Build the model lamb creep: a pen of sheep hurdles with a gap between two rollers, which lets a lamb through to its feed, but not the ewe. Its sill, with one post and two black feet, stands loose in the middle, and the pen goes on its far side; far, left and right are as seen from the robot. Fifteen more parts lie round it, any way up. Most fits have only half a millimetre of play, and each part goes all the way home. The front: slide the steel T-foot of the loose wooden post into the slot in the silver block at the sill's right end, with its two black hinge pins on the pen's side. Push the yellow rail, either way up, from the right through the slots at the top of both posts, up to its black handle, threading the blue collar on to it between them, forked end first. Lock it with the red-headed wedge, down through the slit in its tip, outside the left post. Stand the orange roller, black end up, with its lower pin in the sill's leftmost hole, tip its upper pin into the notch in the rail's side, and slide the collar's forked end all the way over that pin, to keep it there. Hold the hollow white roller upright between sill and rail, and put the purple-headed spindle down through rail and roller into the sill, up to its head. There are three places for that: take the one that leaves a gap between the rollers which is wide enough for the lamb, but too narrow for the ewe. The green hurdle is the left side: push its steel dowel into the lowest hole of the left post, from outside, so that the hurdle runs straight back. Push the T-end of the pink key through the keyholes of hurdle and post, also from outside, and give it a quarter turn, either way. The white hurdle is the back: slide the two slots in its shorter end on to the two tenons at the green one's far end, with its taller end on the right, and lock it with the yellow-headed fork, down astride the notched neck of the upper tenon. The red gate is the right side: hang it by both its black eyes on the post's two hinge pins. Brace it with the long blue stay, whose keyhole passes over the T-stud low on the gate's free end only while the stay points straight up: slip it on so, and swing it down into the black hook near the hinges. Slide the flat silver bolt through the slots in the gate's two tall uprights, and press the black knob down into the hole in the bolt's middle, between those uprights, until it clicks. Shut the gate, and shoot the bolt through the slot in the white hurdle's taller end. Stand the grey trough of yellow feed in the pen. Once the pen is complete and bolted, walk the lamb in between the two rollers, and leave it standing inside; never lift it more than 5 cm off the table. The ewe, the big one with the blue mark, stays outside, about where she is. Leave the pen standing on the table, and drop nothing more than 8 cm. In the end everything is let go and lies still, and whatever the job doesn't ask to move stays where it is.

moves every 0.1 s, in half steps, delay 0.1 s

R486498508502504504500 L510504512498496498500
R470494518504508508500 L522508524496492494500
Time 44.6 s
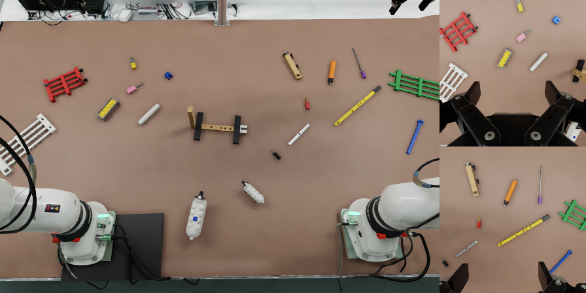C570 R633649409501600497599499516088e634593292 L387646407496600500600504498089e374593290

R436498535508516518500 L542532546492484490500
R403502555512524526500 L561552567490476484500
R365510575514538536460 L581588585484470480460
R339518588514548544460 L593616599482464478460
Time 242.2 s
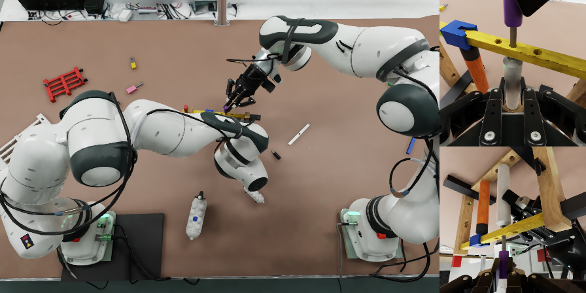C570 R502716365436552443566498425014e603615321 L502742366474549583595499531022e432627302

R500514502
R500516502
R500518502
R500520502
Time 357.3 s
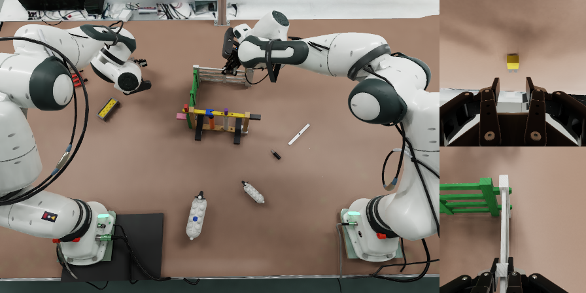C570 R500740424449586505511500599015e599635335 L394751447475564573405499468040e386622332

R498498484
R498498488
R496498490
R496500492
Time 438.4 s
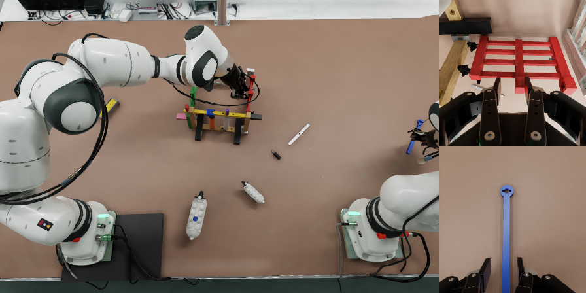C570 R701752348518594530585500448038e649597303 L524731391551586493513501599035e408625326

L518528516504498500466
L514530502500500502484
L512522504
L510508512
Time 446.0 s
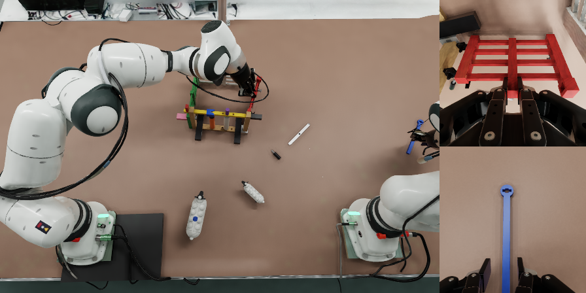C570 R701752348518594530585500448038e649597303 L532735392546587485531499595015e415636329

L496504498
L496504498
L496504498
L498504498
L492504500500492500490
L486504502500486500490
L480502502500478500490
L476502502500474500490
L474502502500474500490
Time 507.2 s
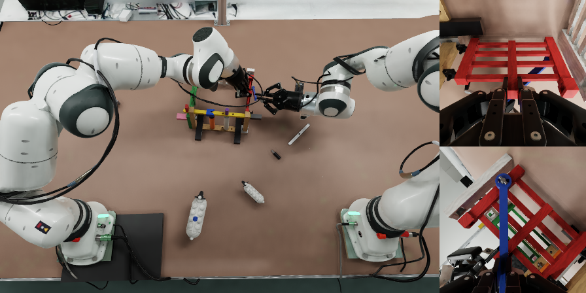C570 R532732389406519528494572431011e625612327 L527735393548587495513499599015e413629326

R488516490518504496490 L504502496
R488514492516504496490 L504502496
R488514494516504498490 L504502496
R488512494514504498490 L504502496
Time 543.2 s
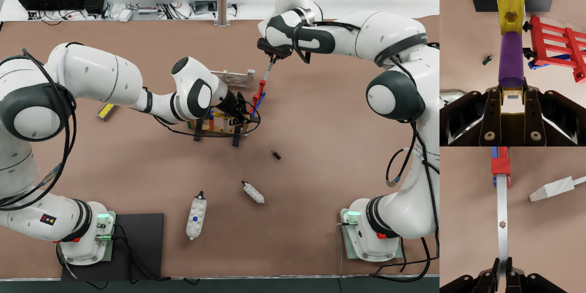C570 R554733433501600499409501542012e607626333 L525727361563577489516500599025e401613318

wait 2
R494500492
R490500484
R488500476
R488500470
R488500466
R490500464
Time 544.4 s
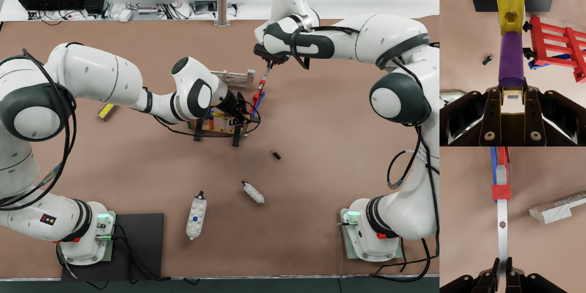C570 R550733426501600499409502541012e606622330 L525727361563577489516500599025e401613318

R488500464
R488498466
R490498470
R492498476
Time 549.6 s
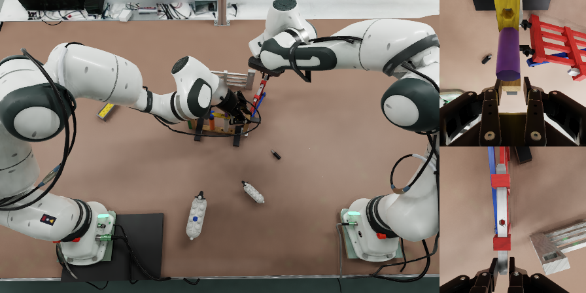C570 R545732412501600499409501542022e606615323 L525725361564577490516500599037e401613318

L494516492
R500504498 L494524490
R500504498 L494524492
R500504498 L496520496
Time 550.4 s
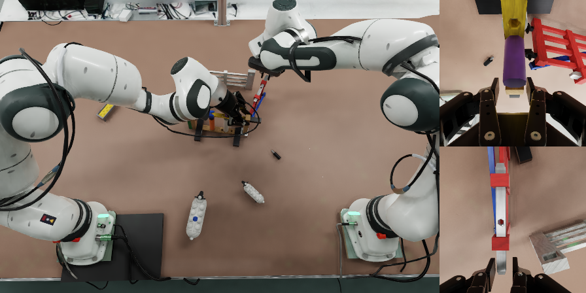C570 R544733412501600499409501541026e606615323 L524727360563577489516501599041e401613318

L506496504
R498488500 L498486506
R498478500 L488476508
R500460496500502500500 L474462512
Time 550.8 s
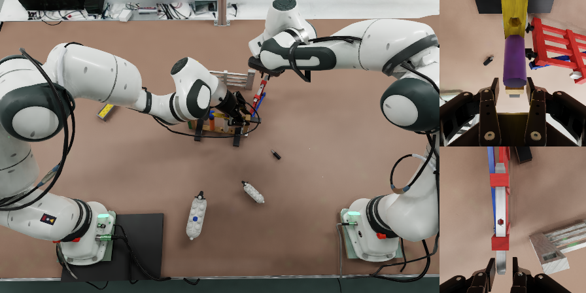C570 R544732412501600499409501541026e606615323 L524726360563577489516501599041e401612318

R502446492 L462450514
R506438460498520500500 L446448535
R513436428498536500500 L433452553
R517456394498556500510 L433468567502502504495
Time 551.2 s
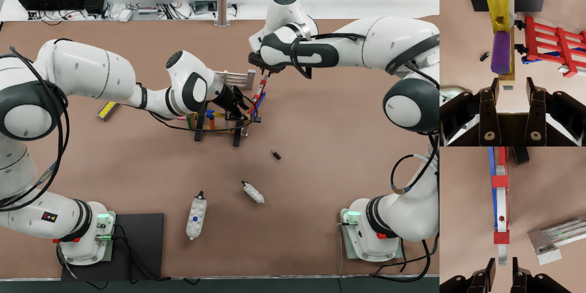C570 R544727413501600499410501544026e607613321 L521722365565576490515501599041e398611318

R519480366500570502510 L439484573502502504495
R523504354500580502510 L447500586
R527518356502584502500 L453512596
R531528360502588502500 L445526635502504502500
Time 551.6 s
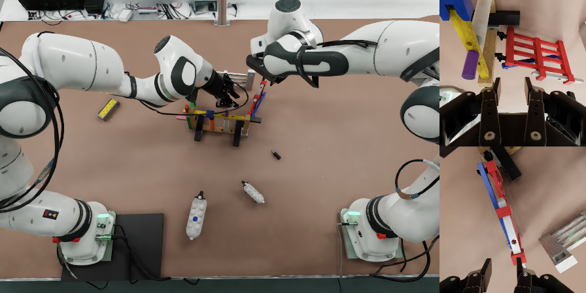C570 R545725399502600498429503570035e609606313 L512719377564576491513501599036e394610318

R533532366502590504500 L436540671502502502500
R533534368504592504500 L434550687
R533532370504594504500 L436556691502504500500
R531532370504594504500 L456556662
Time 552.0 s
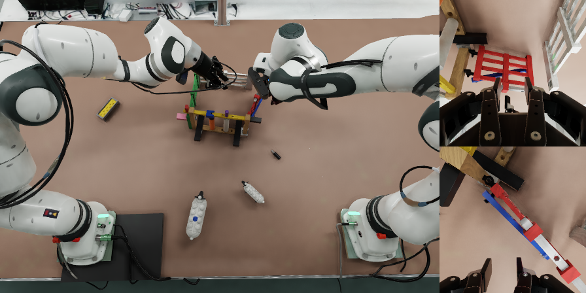C570 R548731382502600498464503593035e611601305 L501723400564577493511500599036e392616326

R531532370504594506500 L475552634502504500500
R531532372504594506500 L503550584
R533532372504594506500 L526548544502506502500
R533530372504592504500 L534542516504508504500
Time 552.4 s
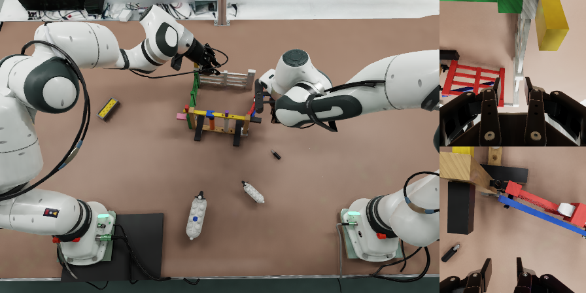C570 R551738365502600498509502600035e613598298 L496730419566575494509500600036e392628336

R533530372504590504500 L534536502504508506500
R531528374504586506500 L528532500504506506500
R531528376504582506500 L522530504504504508500
R529528388504570506500 L516528506504504508500
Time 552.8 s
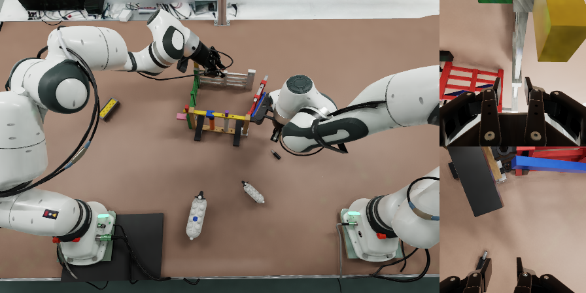C570 R554745349502600499549500587035e614596294 L501735419566574492511501599036e395634338

R527530396504560506500 L512528508506504508500
R523530426502542506500 L508522508504502508500
R518530450502528504500 L504518508504502506500
R514518472502518504500 L502514508504502508500
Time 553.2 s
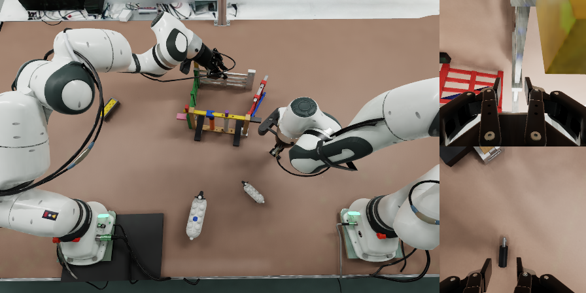C570 R556751336501600499569500572035e613595291 L504737419566575492511501599036e396636339

R506512484502514504500 L500512506504502508500
R504506488502510504500 L502512506504502508500
R504504488502508504500 L502512504504502508500
R504502488502508504500 L500514506504502508500
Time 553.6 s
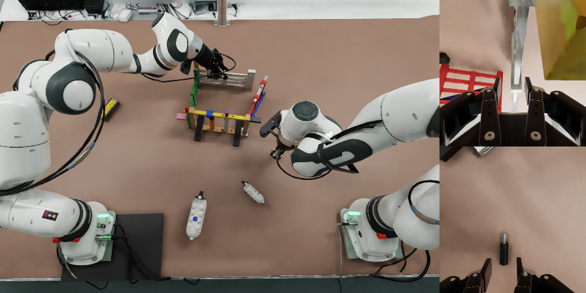C570 R557753335500600499572500570035e613596292 L504737419566574492511501599036e397637339

R504502488502508504500 L500514506504502508500
R504502486502508502500 L500514506504502508500
R504500488 L500514506504502508500
R502498492 L500512506504502508500
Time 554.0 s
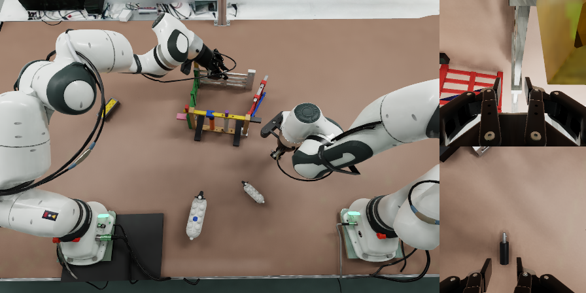C570 R557753334499600500574500567035e613596291 L504738419566575492512500599036e397637339

R500496498 L502508506504502506500
R502494502 L500506504
R502494504 L498506504
R502494504 L498506504502500504464
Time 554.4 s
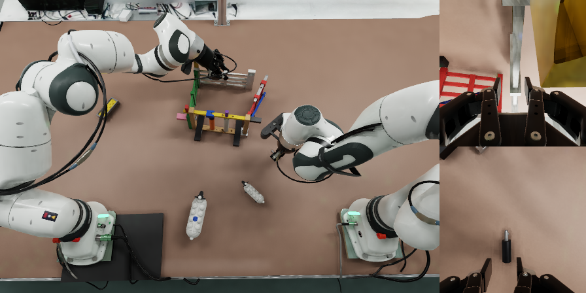C570 R557754333499600500575500567035e613596291 L504739420565576492513499599036e398637339

R500494502 L500504502500500502464
R500494500 L500502500500500502466
R500496500 L500500500500500500484
L500500500500500500485
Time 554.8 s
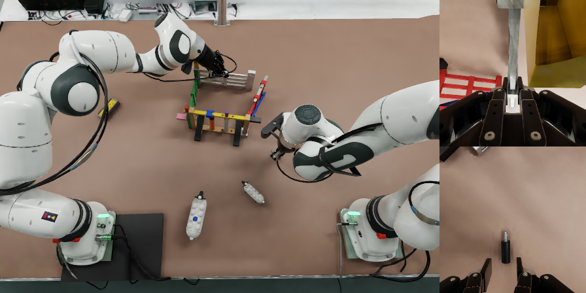C570 R557753333499600501575500567035e613595291 L504739420564577493512499599015e398638339

R504500498 L500500500500500500485
R504500498 L500500500500500500485
R504500498
hold
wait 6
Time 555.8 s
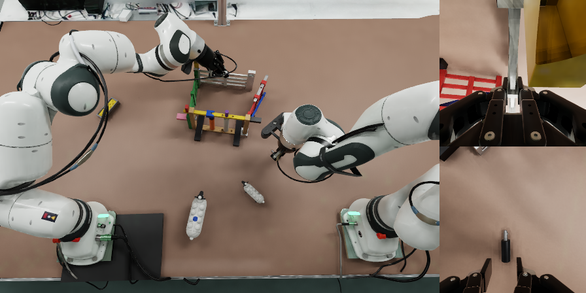C570 R558753333499600501575500567035e613595291 L504739420564577493512499599015e399638339

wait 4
R500510502
R500520502
R500532502
R498542502
R496548502
R492550504
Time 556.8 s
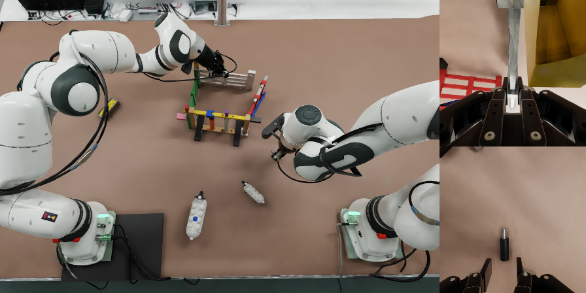C570 R559754333500600500575500566035e613596291 L504739420564577493512499599015e399638339

R492546504
R490540506
R488534508
R486528508
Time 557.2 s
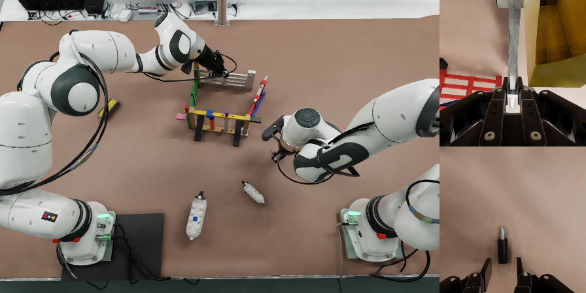C570 R559758332500600500574500567035e610597294 L504739420564577493512499599015e399638339

R484524508
R484522508
R484522508
R484524510
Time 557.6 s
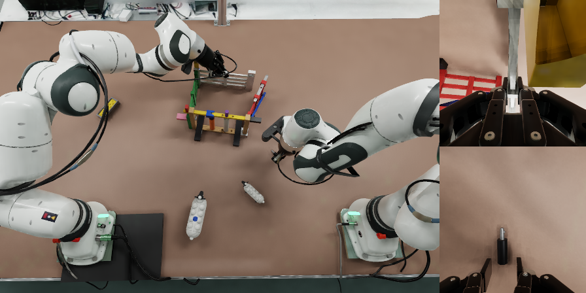C570 R559759332500600500574500567035e609598295 L504739420564577493512499599015e399638339

R486524508
R490520506
R492514506
R494510504
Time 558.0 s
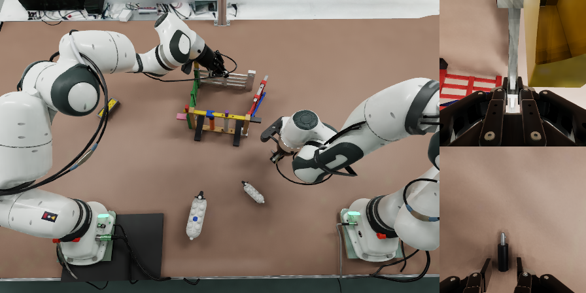C570 R558761333499600500574500567035e607599296 L504739420564577493512499599015e399638339

R494506504
R496506502
R498506502
R498504500
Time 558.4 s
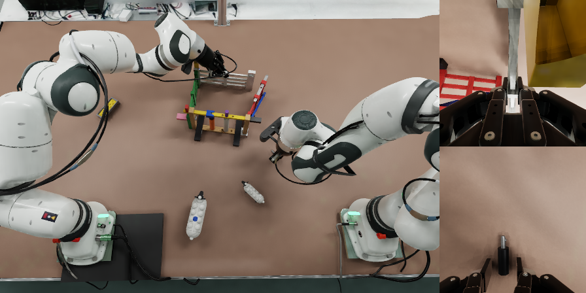C570 R558762333499600500574500567035e606600297 L504739420564577493512499599015e399638339

hold
hold
hold
hold
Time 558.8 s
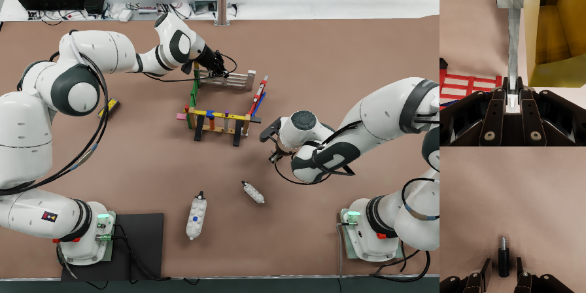C570 R557762333499600500574500567035e606600298 L504739420564577493512499599015e399638339

hold
R502498500500498500464
R502498500500498500464
R502498500500500500465
R502498500500500500480
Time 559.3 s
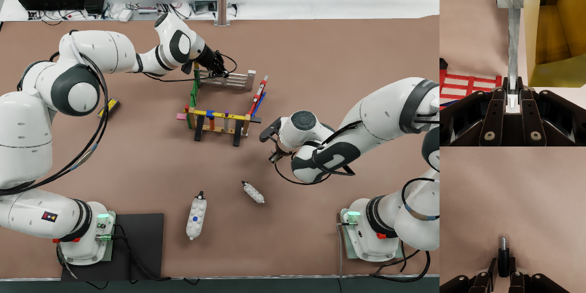C570 R557762333499600501574500567017e606600298 L504739420564577493512499599015e399638339

R502500500500500500486
R502500500500500500486
R502500500500500500486
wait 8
R500482498
R500462500
R496434514502514508490
R492408530506528514490
R492402544506546524490
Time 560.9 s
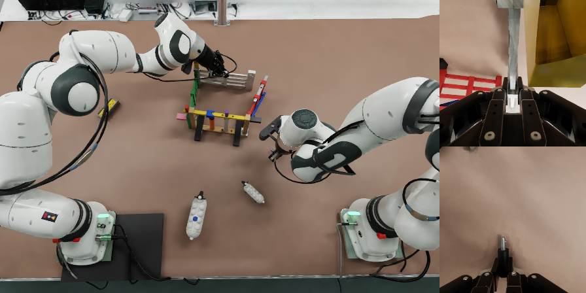C570 R556760335497600502576501565014e608599296 L504739420564577493512499599015e399638339

R496406550506558532490
R498422546504560534490
R500440542506554534490
R502454536504546528490
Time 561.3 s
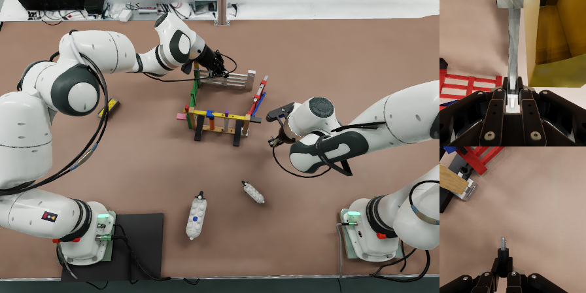C570 R553748344483598508591513540014e614595290 L504739420564577493512499599015e399638339

R500462530502540526490
R496464528500536526490
R490462530500534526490
R482458536500534528490
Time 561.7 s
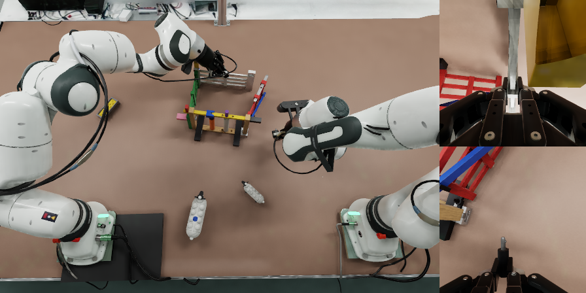C570 R554744348473595514595524519014e615594288 L504739420564577493512499599015e399638339

R476456538498536532490
R474454542496540536490
R472452546494542540490
R466444552490550550490
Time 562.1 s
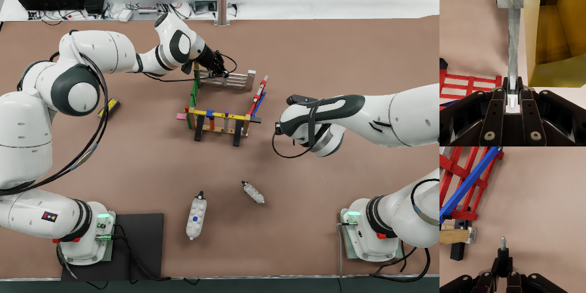C570 R554740353464591519593537498014e615594288 L504739420564577493512499599015e399638339

R459438558487554558490
R459430566485558564490
R461426574483558568490
R463424574479558570490
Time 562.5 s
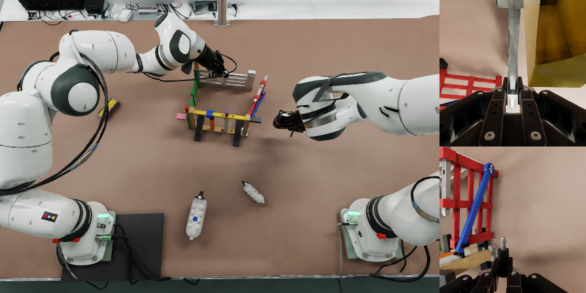C570 R551735360450583525577556469014e618594289 L504739420564577493512499599015e399638339

R465424572477556572490
R465424570473556572490
R467426568469554574490
R469426564465550574490
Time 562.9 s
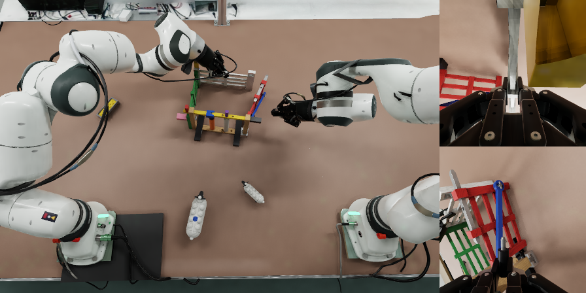C570 R548728370433567532543570443014e621593290 L504739420564577493512499599015e399638339

R471430564463546574490
R475436562461542572490
R475442562461538570490
R477450562461534568490
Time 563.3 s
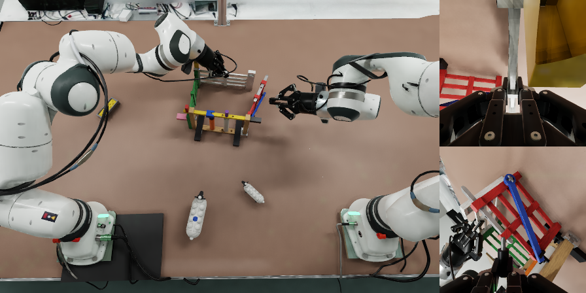C570 R545720378421549537504564424014e623594292 L504739420564577493512499599015e399638339

R477456562461530566490
R477460568461526566490
R477462572461524566490
R475466582461520566490
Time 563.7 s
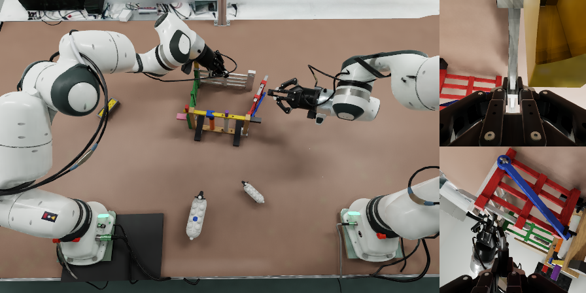C570 R543715384413531539476543413014e623595298 L504739420564577493512499599015e399638339

R475470588461518566490
R475484590463514562490
R475498590465512558490
R479512574476510544490
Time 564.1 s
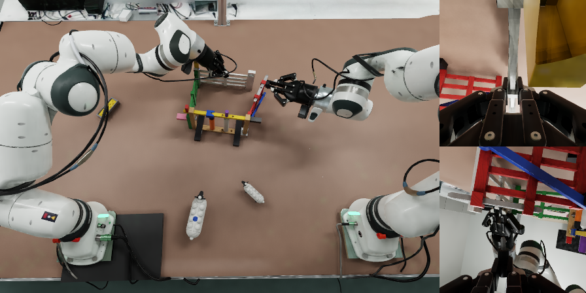C570 R540712392410513541461515409014e621600308 L504739420564577493512499599015e399638339

R483520560486508530490
R488516544494506520490
R490504536498506514490
R494494532502506512490
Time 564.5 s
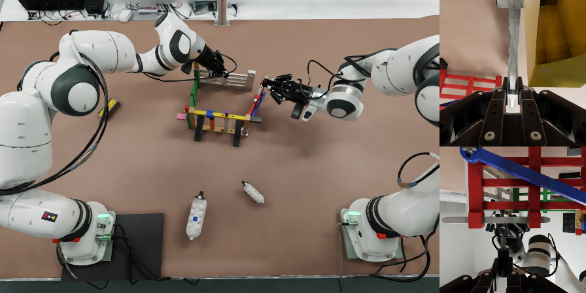C570 R539718396409506541459501409014e619606318 L504739420564577493512499599015e399638339

R496488530502506510490
R496484528504508510490
R496480528504508510490
R496478528504506510490
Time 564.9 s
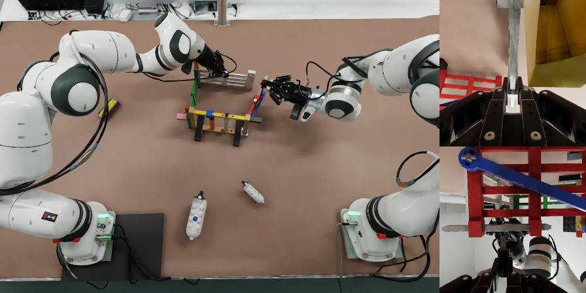C570 R538720397409506541459500409014e618608320 L504739420564577493512499599015e399638339

R496478526504506508490
R496478526504506508490
R496478526504506508490
R496482522504506508490
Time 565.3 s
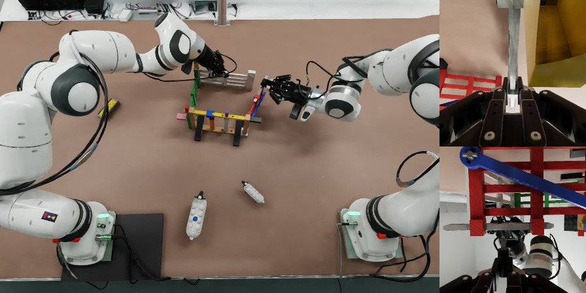C570 R538719398409505542458500409014e618608320 L504739420564577493512499599015e399638339

R498490514502504506490
R498498508
hold
hold
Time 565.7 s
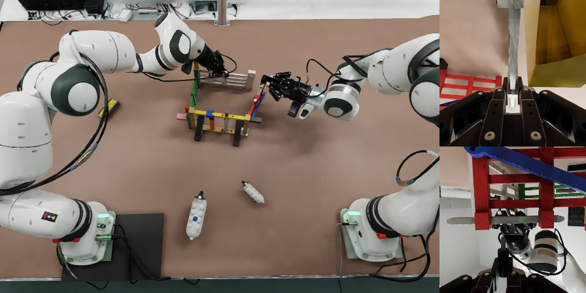C570 R538717400410502544456499410014e618609321 L504739420564577493512499599015e399638339

hold
hold
hold
hold
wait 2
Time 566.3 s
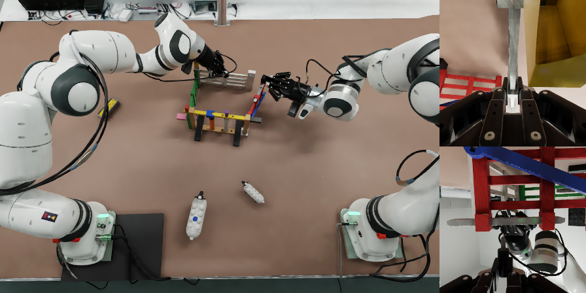C570 R538717401410502544456499410014e618609322 L504739420564577493512499599015e399638339

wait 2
R500502494
R502508492502500504490
R502508490
R502512490
